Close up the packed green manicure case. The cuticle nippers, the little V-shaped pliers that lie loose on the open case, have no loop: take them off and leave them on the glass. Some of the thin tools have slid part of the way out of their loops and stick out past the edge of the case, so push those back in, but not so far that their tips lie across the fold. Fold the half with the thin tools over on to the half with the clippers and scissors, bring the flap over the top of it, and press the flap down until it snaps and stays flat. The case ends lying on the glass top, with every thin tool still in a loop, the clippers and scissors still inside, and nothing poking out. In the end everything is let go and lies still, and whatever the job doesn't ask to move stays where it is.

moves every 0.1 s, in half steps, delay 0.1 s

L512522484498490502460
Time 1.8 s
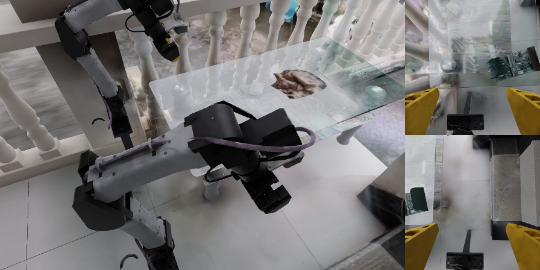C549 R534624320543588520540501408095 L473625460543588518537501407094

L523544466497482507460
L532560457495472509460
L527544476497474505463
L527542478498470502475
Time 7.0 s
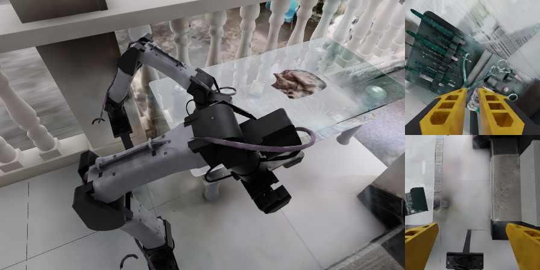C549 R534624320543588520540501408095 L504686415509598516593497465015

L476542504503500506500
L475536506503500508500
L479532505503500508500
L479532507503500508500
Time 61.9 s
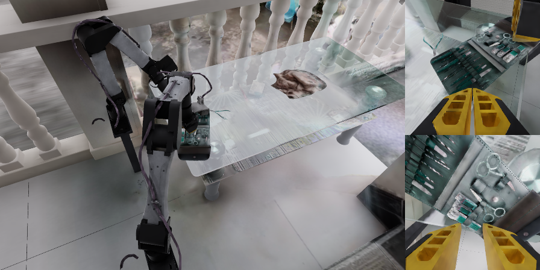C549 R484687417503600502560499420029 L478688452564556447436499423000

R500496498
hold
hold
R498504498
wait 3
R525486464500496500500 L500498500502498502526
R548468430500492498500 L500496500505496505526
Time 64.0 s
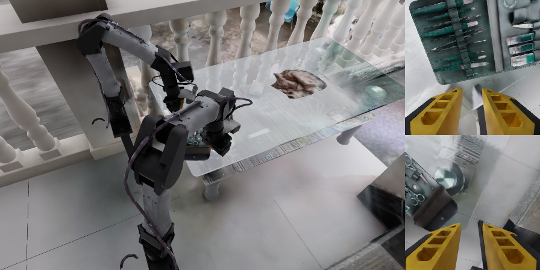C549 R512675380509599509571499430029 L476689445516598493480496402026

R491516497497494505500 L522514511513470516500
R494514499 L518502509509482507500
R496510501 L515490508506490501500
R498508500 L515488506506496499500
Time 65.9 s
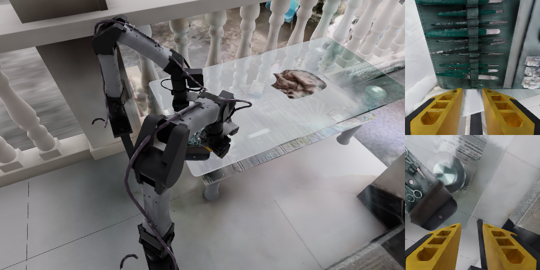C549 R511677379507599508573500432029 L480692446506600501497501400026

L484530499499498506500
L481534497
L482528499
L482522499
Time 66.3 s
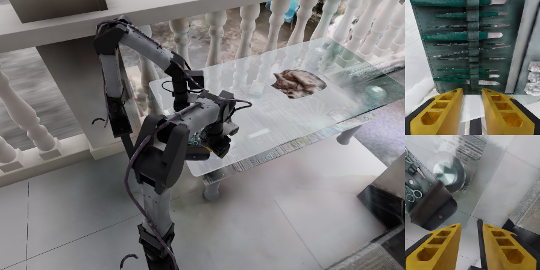C549 R511677379507599508573500432029 L480694446506600501497501400026

L484516499
L484516499
L484516499
L484516499
L486512498
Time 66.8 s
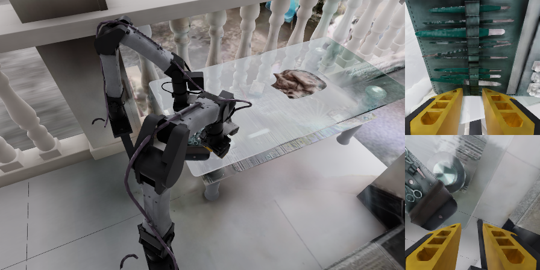C549 R511677379507599508573500432029 L480696446506600501497501400026

L492506499
L498502498
hold
hold
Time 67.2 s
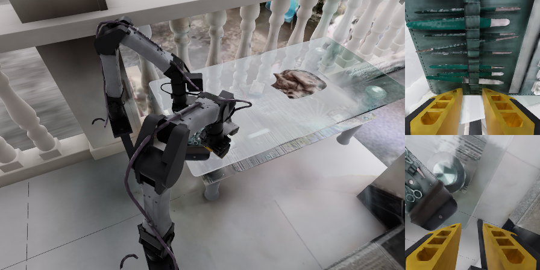C549 R511677379507599508573500432029 L478697446504600501497501400026

L502502500500500500474
L504502499500500500474
L502502502502500500490
L503502504502500500490
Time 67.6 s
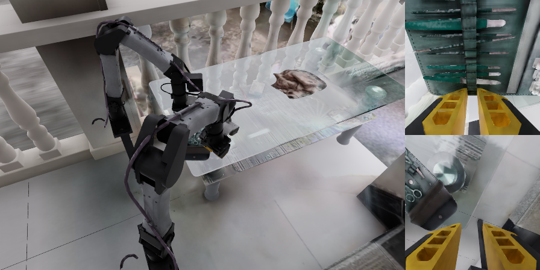C549 R511677379507599508573500432029 L478697446505600500497500400012

L503502504502500500490
L503502504
L501500494500494500490
L502500486500488500490
L502500473500480500490
L500498464500474500490
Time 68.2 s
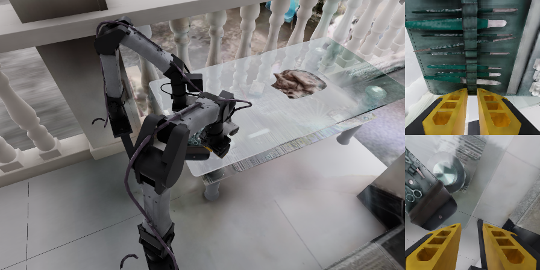C549 R511677379507599508573500432029 L478697446505600502499502400012

L502498449498466500490
L504498437494460499490
L509500426490456500490
L514500419488454498490
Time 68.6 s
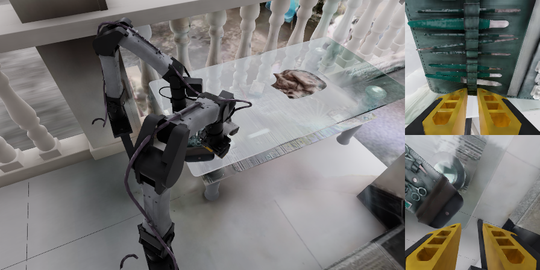C549 R511677379507599508573500432029 L478696443504600508510507401012

L520500418488454498490
L523498415488452498490
L528498417487452496490
L528498423487454496490
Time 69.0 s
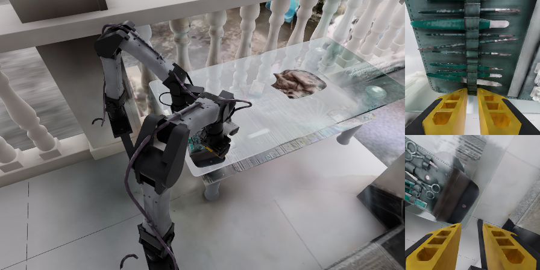C549 R511677379507599508573500432029 L479696434503600510529508405012

L527498437487462496490
L526498443487466496490
L526498445487472496490
L526498447487474496490
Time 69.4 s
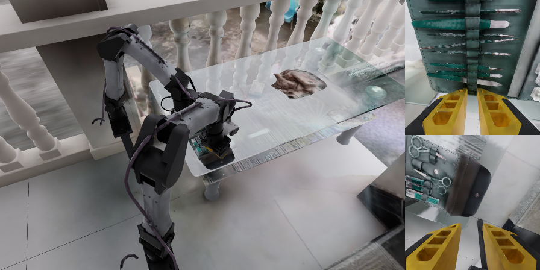C549 R511677379507599508573500432029 L480696428502599511546509411012

L525498452487480496490
L525498452485482496490
L525498454487482496490
L527498451487482496490
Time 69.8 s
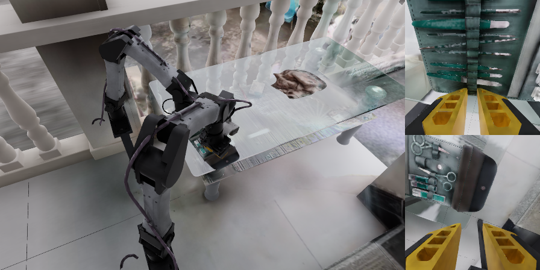C549 R511677379507599508573500432029 L482696425502599511555508417012

L525498454487484496490
L522498460487488496490
L519498465487492496490
L519500467488494498490
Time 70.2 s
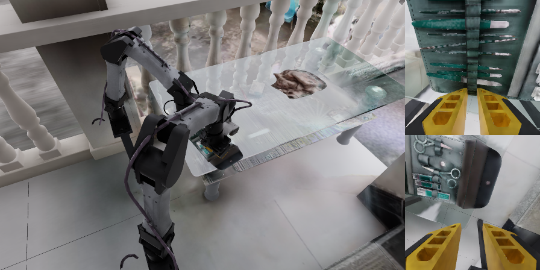C549 R511677379507599508573500432029 L483696423502599511559508420012

L517498467488494498490
L517498469487496496490
L517498469489496496490
L517498469489496496490
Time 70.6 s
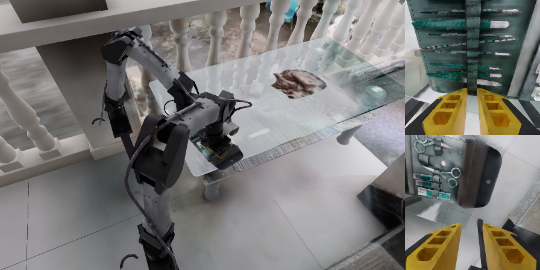C549 R511677379507599508573500432029 L483696422501599511560508420012

L517498469489496496490
L517498469489496496490
L518500471489498496490
L518500471490498498490
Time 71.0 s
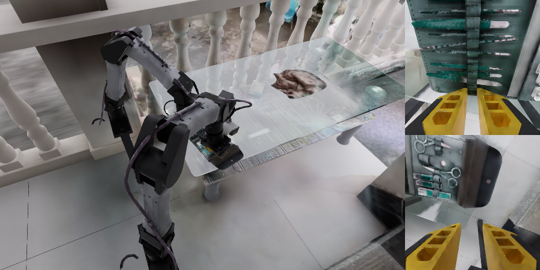C549 R511677379507599508573500432029 L483696422501599511560508421012

L518498471488498498490
L518498471487498496490
L517498469487498496490
L518498471490498498490
L523498466490496498490
L530498461487494496490
L536498456489492496490
L540498455489492496490
L536498460489494496490
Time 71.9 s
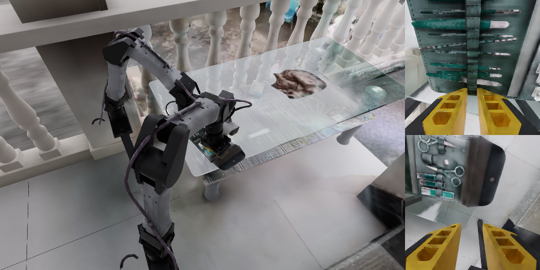C549 R511677379507599508573500432029 L484696421501599510562508422012

L529498465489496496490
L522500472491498495490
L519500477491498495490
L515500481491500495490
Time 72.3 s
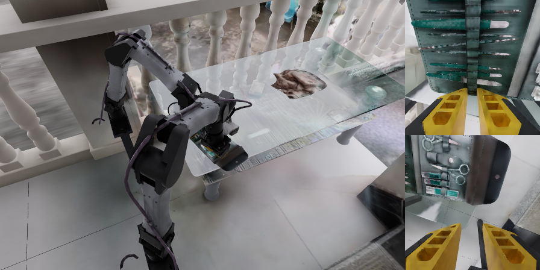C549 R511677379507599508573500432029 L486696419501600510564507423012

L512500488491500495490
L509500493491500497490
L506500497491500497490
L505500503491500495490
L502500502491502497490
L502500502492502499490
L502500500492502499490
L502500500492500499490
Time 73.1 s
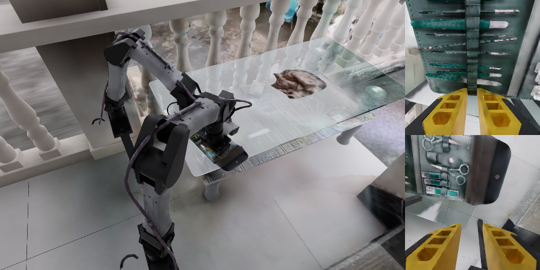C549 R511677379507599508573500432029 L486696419502600509564506423012

L502500502492500499490
L502500502494500499490
L502500500494500499490
L502500500494500501514
L502500502494500501513
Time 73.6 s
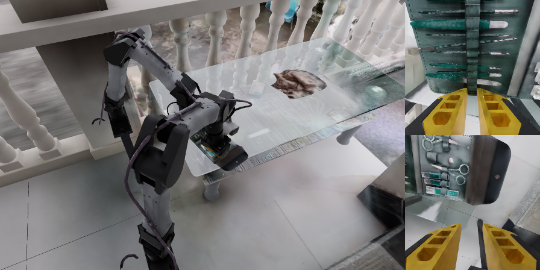C549 R511677379507599508573500432029 L486696419503600509563505423012

L502500500494500499511
L505502495492502499500
L505502495492502499500
L505502495492502499500
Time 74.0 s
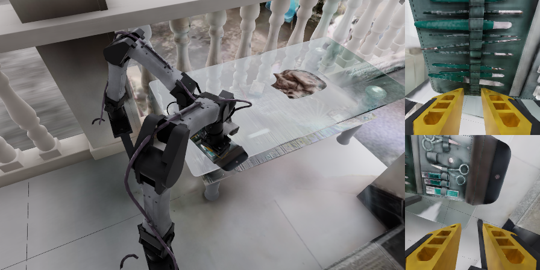C549 R511677379507599508573500432029 L486696420502600509564506423023

L504478499493504497500
L504454501495506497500
L500444516500522488500
L502432528503536479500
L499434547509554468500
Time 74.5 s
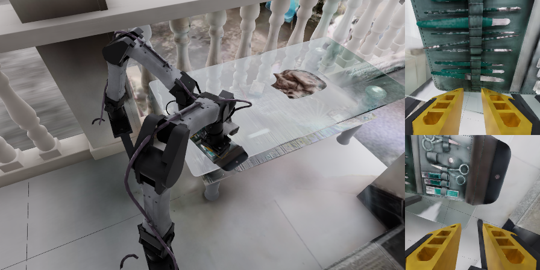C549 R511677379507599508573500432029 L485694420503600508560505420024

L496448565517564463500
L488460577520570460500
R498502502 L486464579522574460500
R487504520500504502500 L486470577520576460500
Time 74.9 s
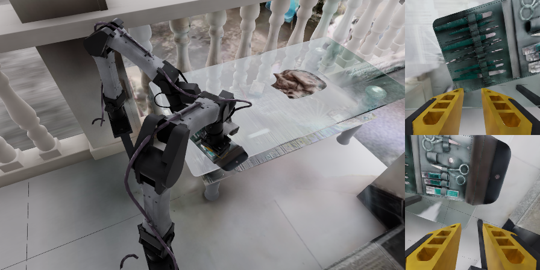C549 R511677379507599508573500432029 L484688427527596507534497406024

R474506539500506502500 L487476571518576461500
R452512570498510502500 L485488563514576461500
R437514589496512503500 L486496551508578462500
R431516600497518505500 L484500541502582463500
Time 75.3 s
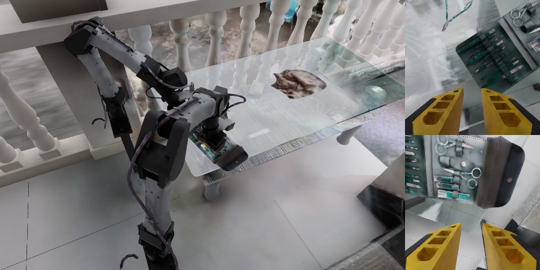C549 R506678388506600507572501431029 L483686440551586501504499400024

R432518600496520503500 L485500533498584462500
R438520597496524503500 L488496524492586459500
R439522592496524503500 L491492518487588455500
R448532581496522503500 L492492511480590452500
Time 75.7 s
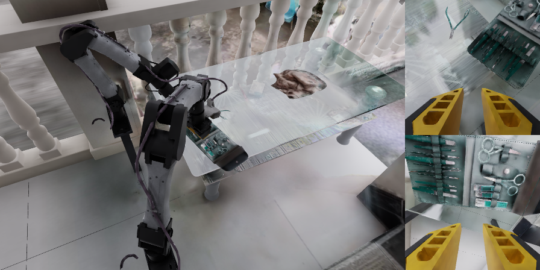C549 R495681406503600505568501427029 L481689451563576483474499403024

R452538570496520503500 L491488509476592449500
R465548550496518503500 L504470497482570452500
R473554537496514503500 L523446492494548450500
R484538517496510501500 L527442490500530460500
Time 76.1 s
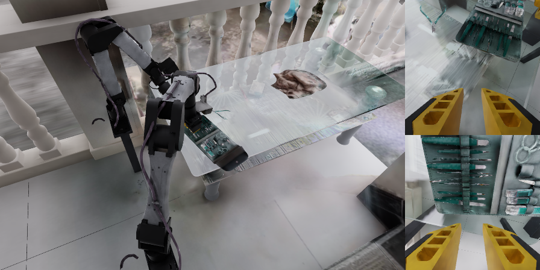C549 R487687417502600502562500422029 L477694454559565453444491418024

R491520507498506500500 L520456499500516474500
R495504505 L517464503499510480500
R497500505 L515468506500506484500
R497500505 L513474506498504488500
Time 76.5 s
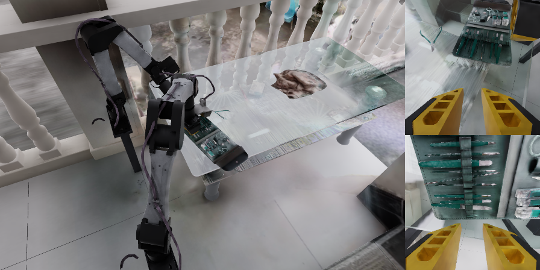C549 R486691418502600500560499420029 L478691453561560448437497423024

R497502505 L507484503499502494500
R497502505 L504490501
R496502503 L500496502
hold
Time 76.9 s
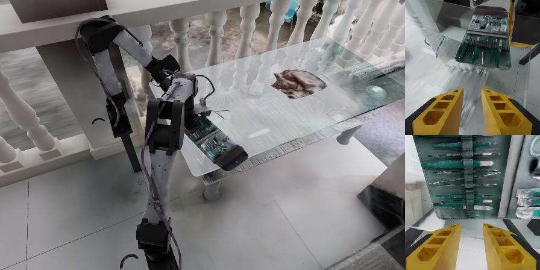C549 R486691418502600501560499420029 L480688453562556446435499424024

hold
hold
hold
hold
hold
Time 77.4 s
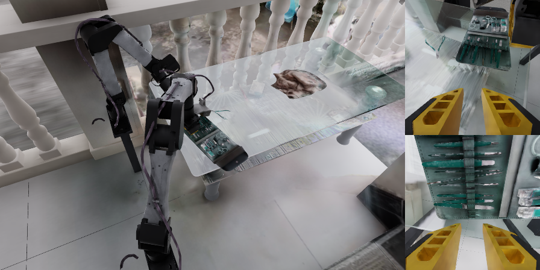C549 R486691418502600501560500420029 L480687453563556446435499424024

hold
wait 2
R502510502 L500502500500498500477
R502518502 L500502500500498500477
R502522500 L500502500500500500494
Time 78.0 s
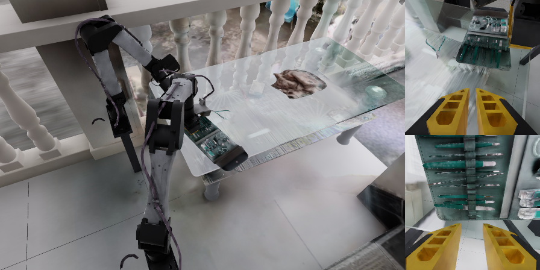C549 R486691419502600502560500420029 L480687454563556446435500424004

R501524494
R501526492
R500528488494498501500
R500530486492498501500
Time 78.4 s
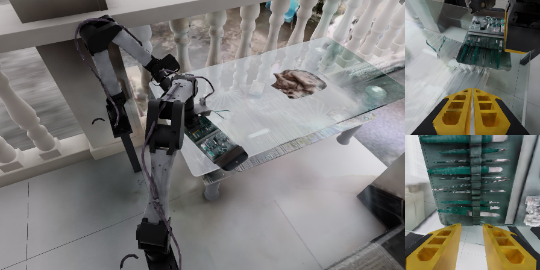C549 R486693421502600504560502420029 L480687454563556446435500424000

R500532484492498501500
R499530482492498501500
R499524480492498501500
R499520480492498501500
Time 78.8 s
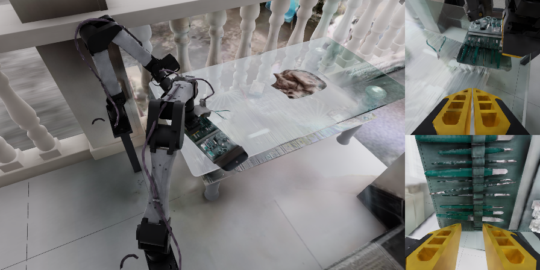C549 R486695422502600504560502420029 L480687454563556446435500424000

R499516482492498501500
R499516482492498501500
R500512484494498501500
R500510488
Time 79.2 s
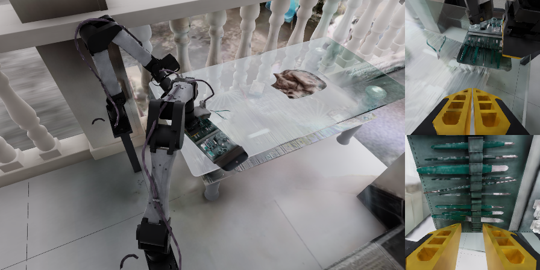C549 R486697421502600502560501420029 L480687454563556446435500424000

R501502494
R501500496
R501500496
hold
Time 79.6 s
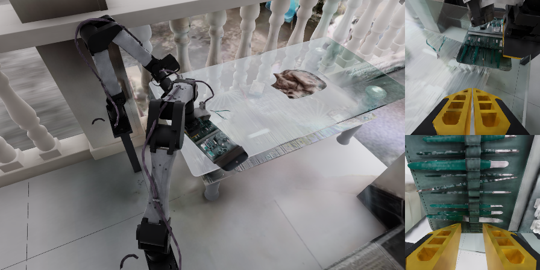C549 R486697420502600501560500420029 L480687454563556446435500424000

hold
hold
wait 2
R499500496498500500472
R501502494498500500472
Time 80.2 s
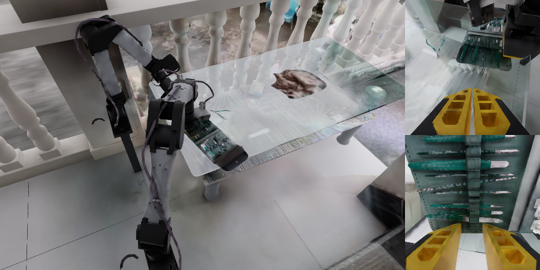C549 R486697420502600501560500420021 L480687454563556446435500424000

R500500498500502500489
R498502498500502502489
R498502498500502502489
hold
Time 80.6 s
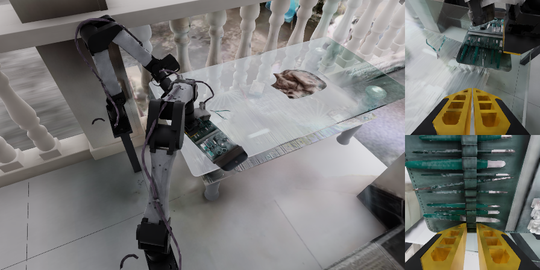C549 R486697419503600501561499421012 L480687454563556446435500424000

R498498498505502507490
R498496498512502512490
R498494498519502517490
R498492498524502525490
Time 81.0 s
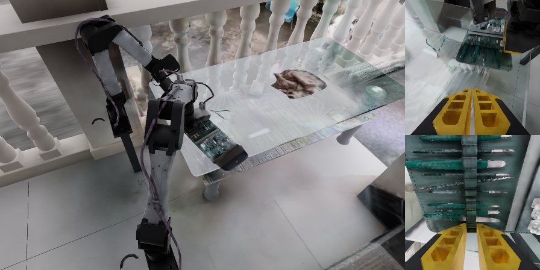C549 R486697419502600506561503421012 L480687454563556446435500424000

R497490496527502530490 L507502491500500498500
R497488496530502534490 L515506481497500496500
R497488496530500536490 L518510471493502497500
R497488496530500536490 L516514461490502500500
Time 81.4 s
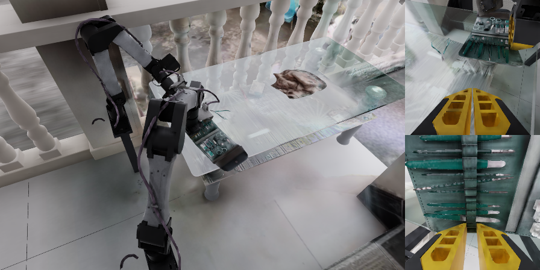C549 R486694419490597522559524423013 L482687454566554448436504423000

R497490496530498534490 L516512459488502500500
R497490496529498532490 L516510457488502502500
R497490494529496532490 L517508455488504504500
R495492495529496530490 L519506453488504504500
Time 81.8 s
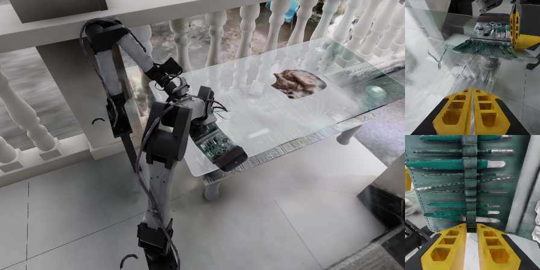C549 R487691418476589539553546428013 L487689450568550446435506424000

R495492495527496528490 L521502452491502505500
R495494497522496525490 L517502455493502507500
R493496497518496522490 L515502463495500509500
R492500499511496517490 L512500472497500507500
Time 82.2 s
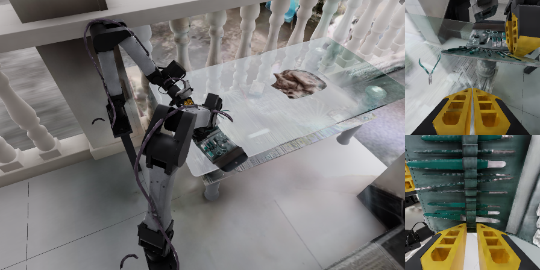C549 R488689417466579552547562437013 L490688443567547442433503426000

R492502501504496512490 L513494478
R492502503501498508490 L515492479
R492502503501498508490 L516490483
R492504503501498508490 L516484487
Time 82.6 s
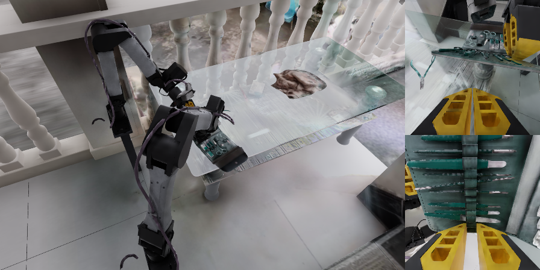C549 R488689417464576554545565439013 L491688440565549442433500425000

R492502503501498508490 L515478490
R492504503501498506490 L517472489
R492504503501498506490 L517470491
R494504503 L519470493505502493500
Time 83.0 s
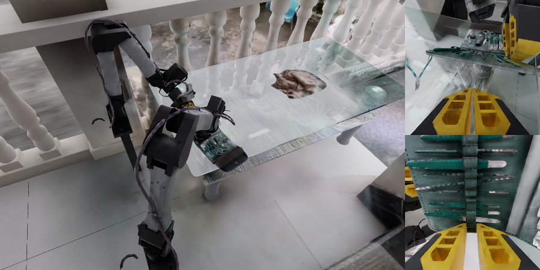C549 R489688417463575554545566439012 L491689439564550442434498425000

R496504503 L519472495505502493500
R496504503 L517474495505502493500
R496504503 L517474495505502493500
R496504503 L517474495503502491500
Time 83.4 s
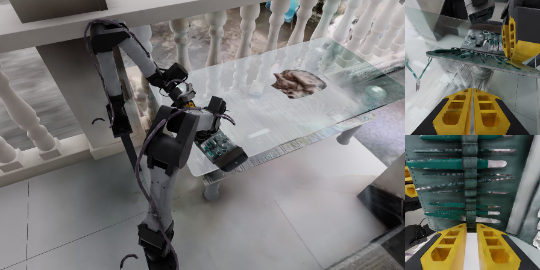C549 R489688417462574555544567440012 L491688439564550442434498425000

R496504503 L514478498503502493500
R496504503 L506488499
R496504503 L504494499
R496504503
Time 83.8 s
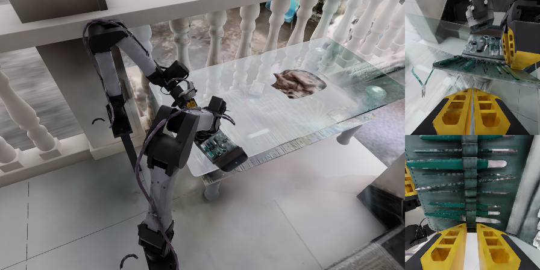C549 R489688417462574555544567440012 L493685438565549442433501425000

R496504503
R496504503
R496504503
R496504503
R496504503498500500540 L501494496
R496504501498500500540 L505486491
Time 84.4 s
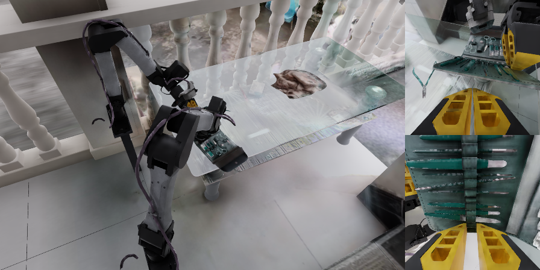C549 R488689417461574555544567440019 L493685438565549442433501426000

R504490497500500498532 L507482491
R512486488495504495507 L510474486497502494500
R521470479497504492500 L508474489497502494500
R530454469497506492500 L508476489495504495500
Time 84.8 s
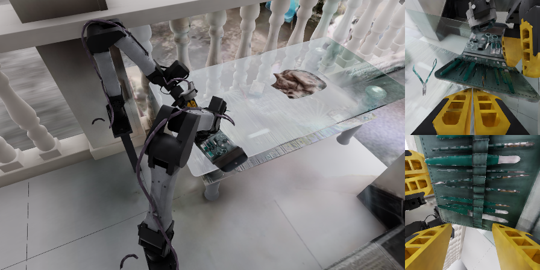C549 R487688417457572555542570442056 L493685438565552444435501424000

R534432468502504490500 L508476489495504495500
R543408475514504488500 L506480489495502497500
R550386480522504484500 L506478485
R550378480524502484500 L509476482
